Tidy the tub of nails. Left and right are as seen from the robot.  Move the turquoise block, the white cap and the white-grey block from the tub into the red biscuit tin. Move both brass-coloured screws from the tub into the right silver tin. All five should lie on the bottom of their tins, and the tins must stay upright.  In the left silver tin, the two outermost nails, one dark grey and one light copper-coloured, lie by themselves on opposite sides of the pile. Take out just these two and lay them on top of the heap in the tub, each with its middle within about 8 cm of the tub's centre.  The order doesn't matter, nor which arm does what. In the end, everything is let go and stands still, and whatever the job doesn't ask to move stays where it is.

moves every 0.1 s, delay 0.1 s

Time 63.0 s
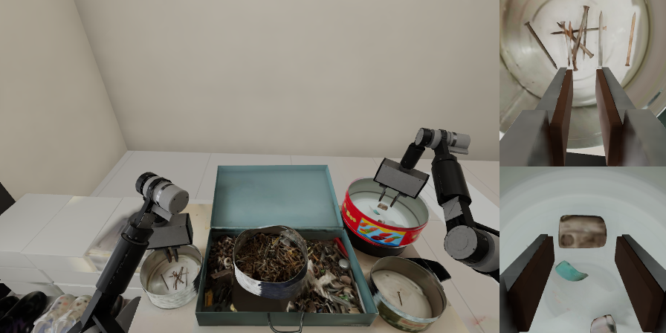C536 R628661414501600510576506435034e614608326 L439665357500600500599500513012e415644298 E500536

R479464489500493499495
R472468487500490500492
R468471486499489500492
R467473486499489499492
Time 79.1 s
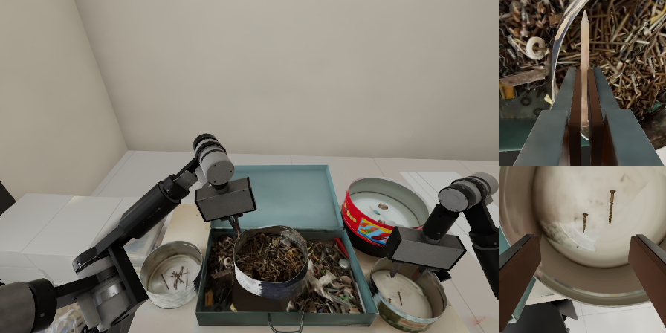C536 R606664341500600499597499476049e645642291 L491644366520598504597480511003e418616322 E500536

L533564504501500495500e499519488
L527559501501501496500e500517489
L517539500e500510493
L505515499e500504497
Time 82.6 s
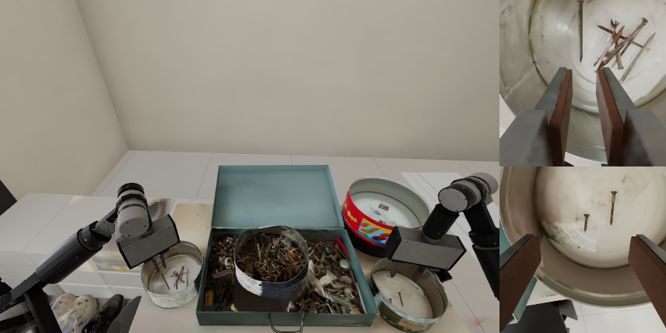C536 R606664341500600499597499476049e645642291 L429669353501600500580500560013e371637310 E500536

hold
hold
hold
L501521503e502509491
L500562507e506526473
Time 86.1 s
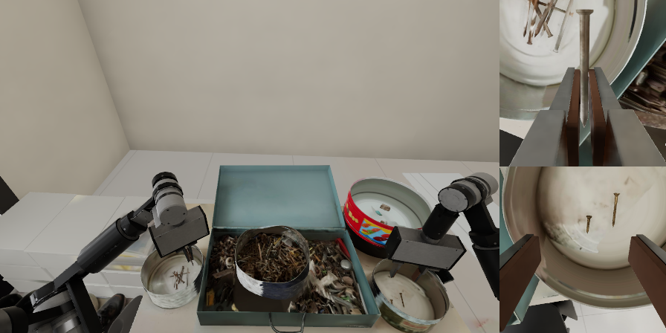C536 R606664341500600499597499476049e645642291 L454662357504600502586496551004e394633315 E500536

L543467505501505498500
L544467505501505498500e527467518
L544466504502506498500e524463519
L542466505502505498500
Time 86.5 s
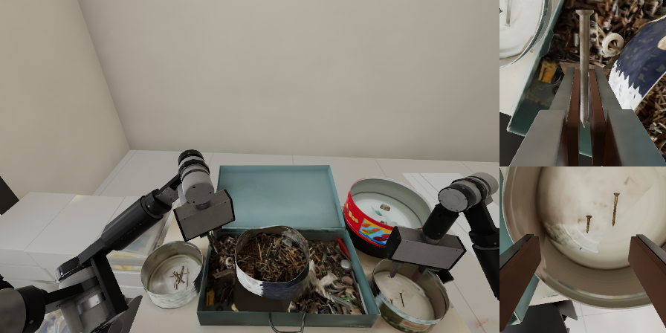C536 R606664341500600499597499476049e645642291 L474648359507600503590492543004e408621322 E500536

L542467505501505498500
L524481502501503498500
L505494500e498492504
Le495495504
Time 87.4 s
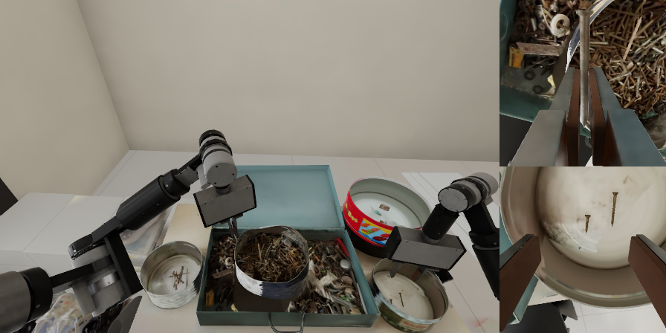C536 R606664341500600499597499476049e645642291 L487639360510599504592489538004e416611326 E500536

L522557504501511495500e499529484
L524569501503513495500e498535480
L520564498503513496500e498532480
L512543497502509498500e499521486
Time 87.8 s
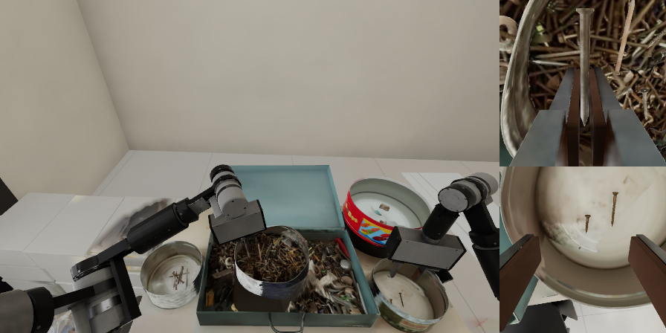C536 R606664341500600499597499476049e645642291 L497663362519598505596481521004e416621320 E500536

L503516498501503499500e499508494
L500502499
hold
hold
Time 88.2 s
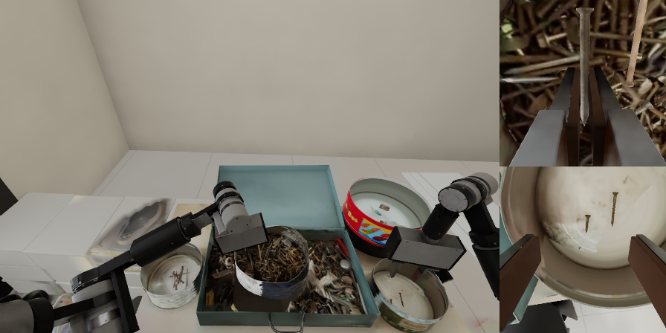C536 R606664341500600499597499476049e645642291 L499670361521598505597479515004e415626317 E500536

hold
L500500500500500501514
L499500501499500501509
L498489500
L496479499
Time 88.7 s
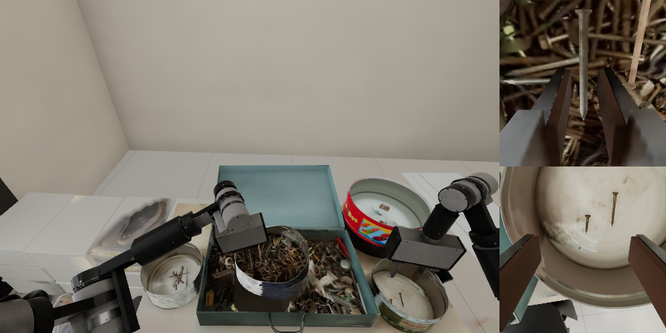C536 R606664341500600499597499476049e645642291 L498669361520598505597480515014e416625317 E500536

L493466499500500500537
L491455499500500500537
L492456499501500500515
L493459499e494477515
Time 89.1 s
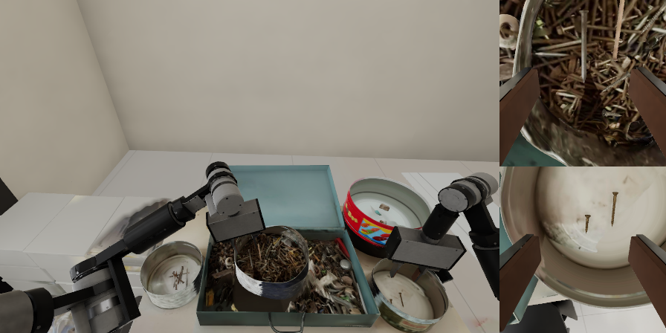C536 R606664341500600499597499476049e645642291 L495654360520598505597480515050e415620321 E500536

L496478499e494484511
L498495501
hold
hold
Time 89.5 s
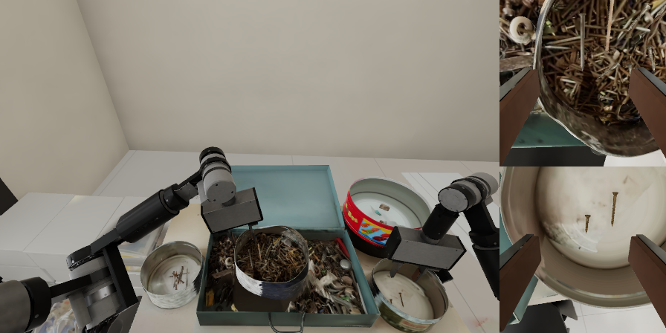C536 R606664341500600499597499476049e645642291 L494646360520598506597479515050e414615324 E500536

hold
hold
hold
hold
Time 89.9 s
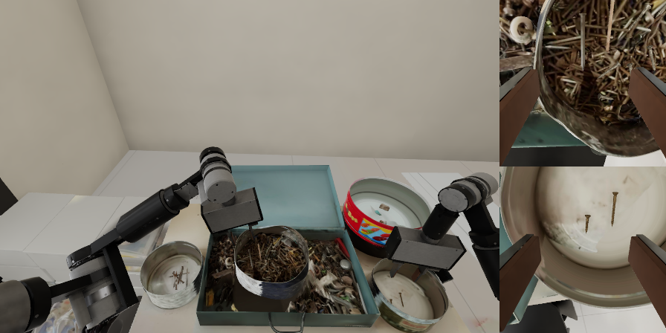C536 R606664341500600499597499476049e645642291 L494646360520598505597479515050e414615324 E500536

hold
hold
hold
hold
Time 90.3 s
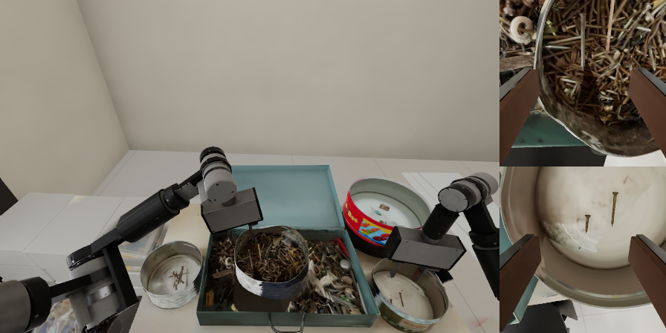C536 R606664341500600499597499476049e645642291 L494646360520598505597480515050e414615324 E500536

hold
hold
hold
hold
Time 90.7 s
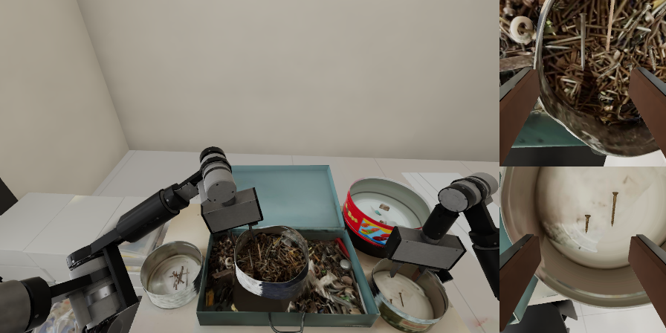C536 R606664341500600499597499476049e645642291 L494646360520598505597480515050e414615324 E500536

done
